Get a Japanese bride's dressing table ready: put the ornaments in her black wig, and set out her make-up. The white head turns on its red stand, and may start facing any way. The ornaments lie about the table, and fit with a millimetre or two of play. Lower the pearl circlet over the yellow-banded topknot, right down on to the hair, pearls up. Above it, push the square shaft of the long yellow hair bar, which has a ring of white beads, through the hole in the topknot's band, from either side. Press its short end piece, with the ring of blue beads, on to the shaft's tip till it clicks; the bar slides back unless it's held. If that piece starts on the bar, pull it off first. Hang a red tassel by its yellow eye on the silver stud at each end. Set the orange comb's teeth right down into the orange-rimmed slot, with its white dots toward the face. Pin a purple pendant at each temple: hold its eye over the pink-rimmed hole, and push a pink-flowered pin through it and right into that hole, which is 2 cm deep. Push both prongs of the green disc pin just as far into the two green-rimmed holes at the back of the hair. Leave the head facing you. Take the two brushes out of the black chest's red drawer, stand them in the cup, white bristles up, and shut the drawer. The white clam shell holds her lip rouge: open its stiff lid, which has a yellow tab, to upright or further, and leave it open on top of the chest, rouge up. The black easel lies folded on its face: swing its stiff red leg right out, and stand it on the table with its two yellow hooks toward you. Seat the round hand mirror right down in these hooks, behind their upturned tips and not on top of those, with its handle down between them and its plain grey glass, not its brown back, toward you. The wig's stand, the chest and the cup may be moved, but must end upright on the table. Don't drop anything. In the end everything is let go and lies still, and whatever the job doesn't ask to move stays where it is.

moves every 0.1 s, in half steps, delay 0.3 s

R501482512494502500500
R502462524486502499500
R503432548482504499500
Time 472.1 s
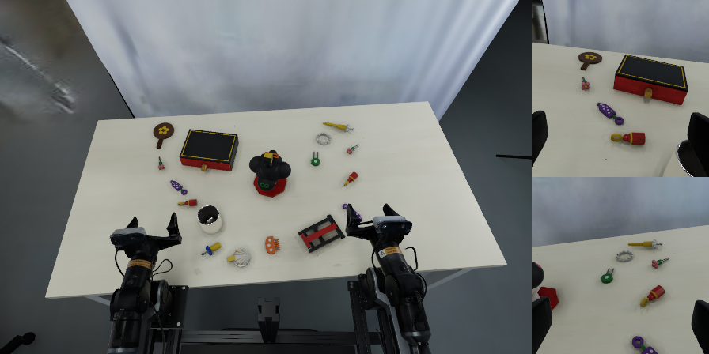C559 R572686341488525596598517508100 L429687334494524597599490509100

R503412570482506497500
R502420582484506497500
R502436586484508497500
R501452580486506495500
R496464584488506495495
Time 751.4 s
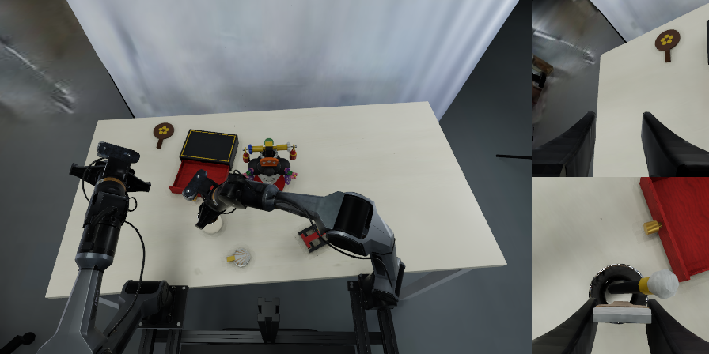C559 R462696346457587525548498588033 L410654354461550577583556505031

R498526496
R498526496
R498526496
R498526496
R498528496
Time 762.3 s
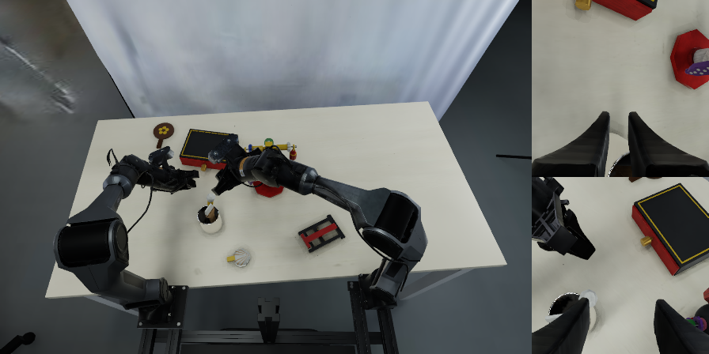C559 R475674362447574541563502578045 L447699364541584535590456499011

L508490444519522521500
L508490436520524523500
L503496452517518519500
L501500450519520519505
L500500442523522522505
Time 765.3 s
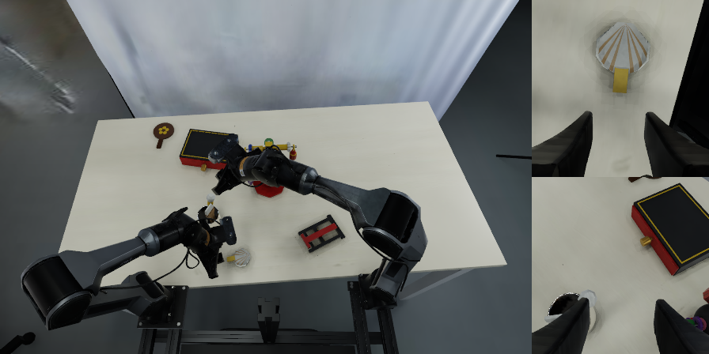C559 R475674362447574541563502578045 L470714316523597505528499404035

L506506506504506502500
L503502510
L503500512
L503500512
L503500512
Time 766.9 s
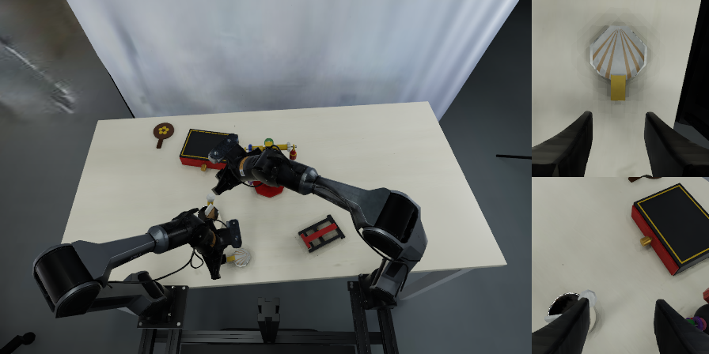C559 R475674362447574541563502578045 L472717317520598505521501402035

L506550494
L502538494
L500530494
L497520492
L495512490
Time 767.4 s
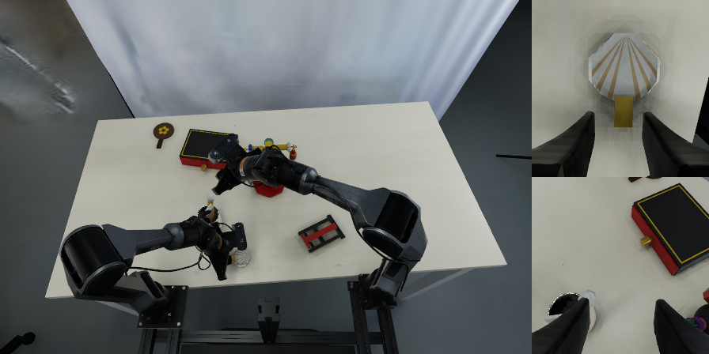C559 R475674362447574541563502578045 L475726318520598505522500402032

L493508489
L493506489
L493506489498500502492
L493506489498500502492
L493504491
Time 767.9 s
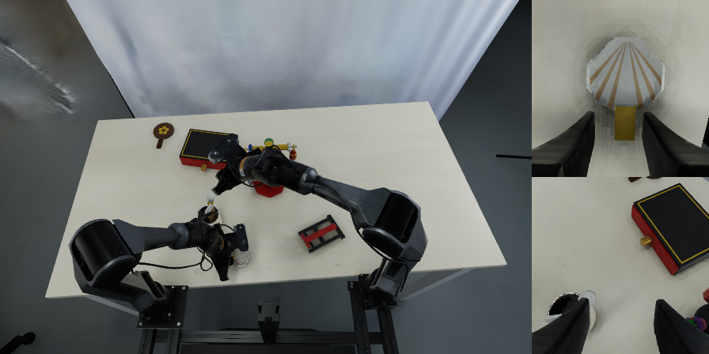C559 R475674362447574541563502578045 L476729319521598505522501402032

L496502496
hold
hold
L500500500500500500481
L500500500500500500481
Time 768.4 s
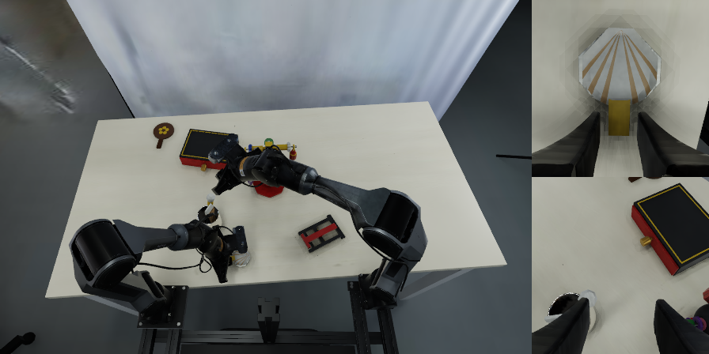C559 R475674362447574541563502578045 L475730317520598504522500402025

L500500500500500500493
L500500500500500500493
L500500500500500500493
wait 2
L500468502
L500438502
L500444502
L500464506
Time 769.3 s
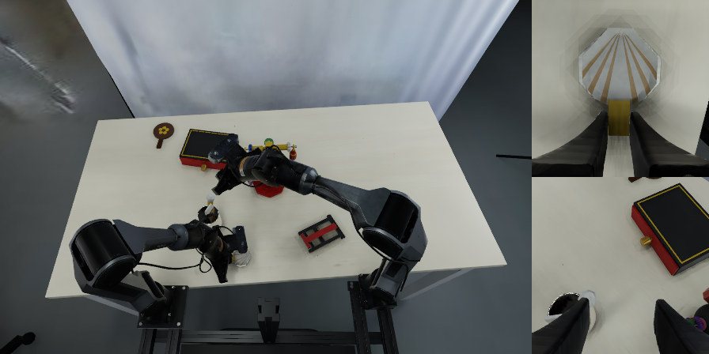C559 R475674362447574541563502578045 L475729317520598505522500403014

L501484508
L505488510
L505488510
L505488510
L505490508
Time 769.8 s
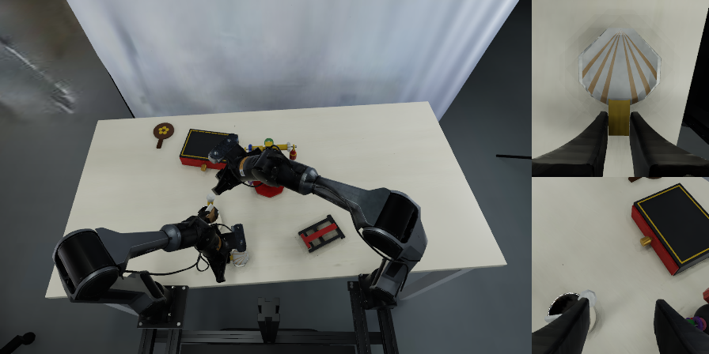C559 R475674362447574541563502578045 L474724316519598502521498402014

L504494506
L502496502
hold
hold
hold
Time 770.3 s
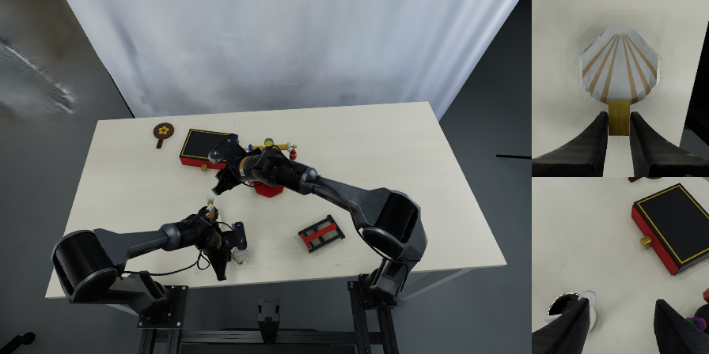C559 R475674362447574541563502578045 L475722317520598504522500402014

hold
R512516495502494494506 L502496504500490496490
R523534492505490486506 L504492506499480490490
R536540478511480481505 L505486508499468486490
R540532467515472479500 L507484509497460482490
R541516459521466481500 L505484510495454480490
R539504453523462484500 L505486510495452480490
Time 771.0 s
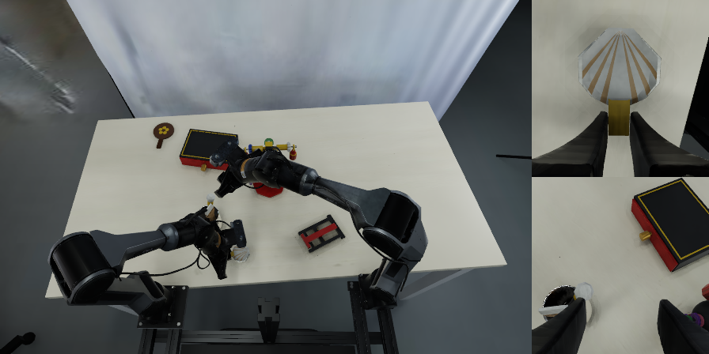C559 R477677361449576540560498580051 L475721318522597505527499404014

R538502448525460484500 L505484512496452478490
R536504444525460482500 L503484514496452478490
R536508444525460482500 L503484516496452478490
R540510447525460482500 L501484516496452478490
R545508451525460486506 L501482518496452478490
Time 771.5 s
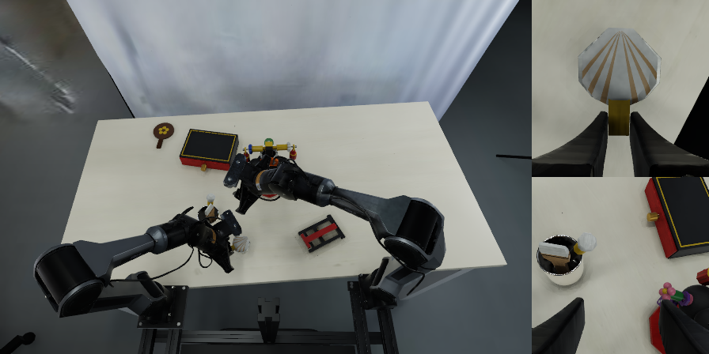C559 R486680354450577539538479590052 L477717321532594512554492416014

R547506455527462488506 L499482518496452478490
R556496468530472496509 L499480520496452476490
R563486480530480506507 L497482520496452476490
R571476491533486512505 L495482520496454476490
R576470499537492517500 L493482522496456478490
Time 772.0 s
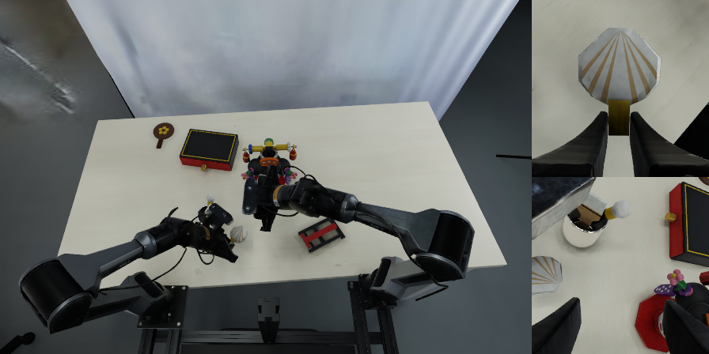C559 R496681344448576538509460591059 L477712324541589521576480438014

R558476502529496516500 L495488516497468484490
R558478500529496516500 L493486518497466482490
R566478496533496518500 L491484521497462480490
R574476509537504521500 L479470537505458478490
R572476525539512523500 L471460550513458481490
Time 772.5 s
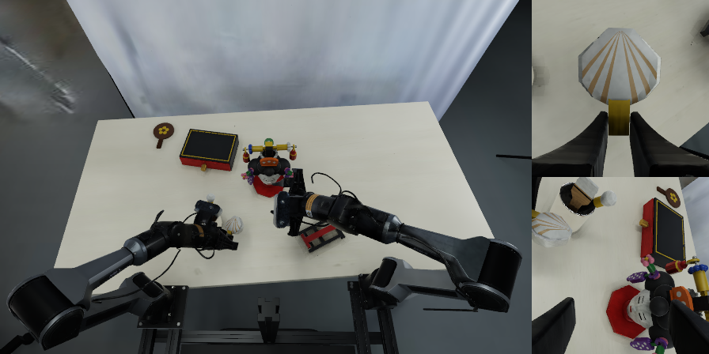C559 R510676343439562550507441581066 L477708327546583530586466461014

R562474538533520522500 L462452560521464487490
R555474542527522518500 L458448561524470494490
R547474541523522516500 L456448561526476500490
R547478539521522513505 L454440561528478500490
R549480539519524511505 L452436561530478500490
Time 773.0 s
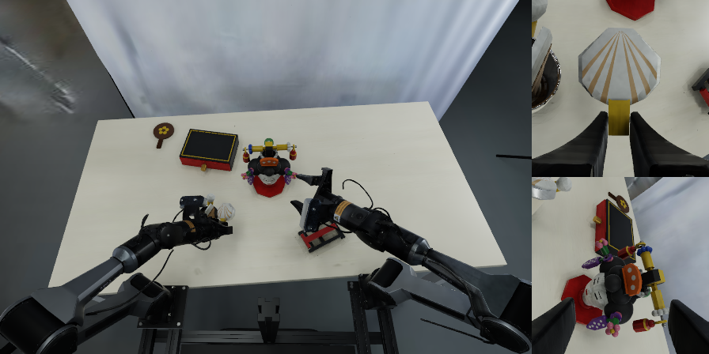C559 R525671349437537568521424561066 L471700336546575548589457483014

R551480540517526511500 L450434557532478502490
R559482546515530509500 L450432555530476500490
R564484554515534509500 L450428557530472496490
R553492544512528507500 L461440545524478494490
R544498537508524505507 L467446546519474485490
